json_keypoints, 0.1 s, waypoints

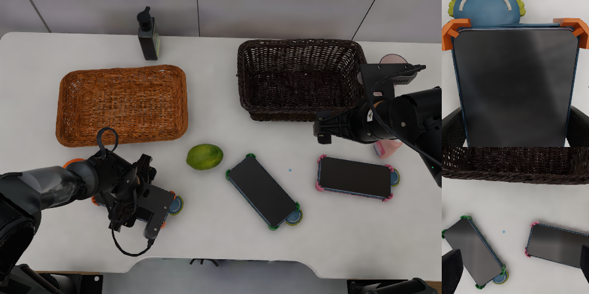R 296 -227 237, 31 13 -94, 12 -99 -9, 99. L 200 176 36, 2 -1 -100, -94 33 -2, 79. Camera 3 1 907, 35 0 -94, 2 -100 1
{"right": {"points": [259.1, -242.1, 350.4, 289.0, -167.9, 243.0, 303.9, -285.4, 231.8]}, "left": {"points": [197.9, 177.2, 156.4, 153.2, 192.0, 35.3, 246.9, 159.1, 37.4]}}

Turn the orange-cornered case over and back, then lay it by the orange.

{"right": {"points": [259.0, -242.8, 350.2, 289.5, -167.6, 243.5, 303.4, -285.7, 231.2]}, "left": {"points": [191.1, 183.7, 139.5, 161.4, 194.9, 20.2, 216.2, 175.6, 18.9]}}
